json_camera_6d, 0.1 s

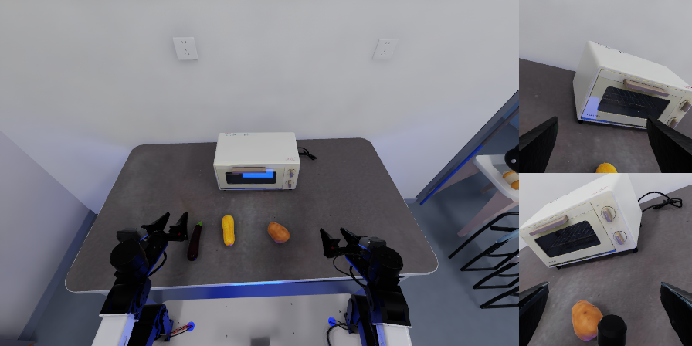R 237 189 693, -41 -50 76, 84 11 52, 94. L -261 135 672, 26 -65 72, 90 -9 -42, 73. Camera 848, 0 -66 -75
{"right": {"position": [0.237, 0.189, 0.693], "rotation": [0.347, -0.857, -0.380, 0.844, 0.109, 0.525], "gripper": 0.094}, "left": {"position": [-0.261, 0.135, 0.672], "rotation": [-0.337, -0.757, -0.560, 0.904, -0.093, -0.417], "gripper": 0.073}}

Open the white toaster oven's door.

{"right": {"position": [0.210, 0.201, 0.728], "rotation": [0.080, -0.898, -0.432, 0.783, -0.212, 0.585], "gripper": 0.094}, "left": {"position": [-0.235, 0.114, 0.706], "rotation": [-0.535, -0.779, -0.328, 0.733, -0.234, -0.639], "gripper": 0.038}}
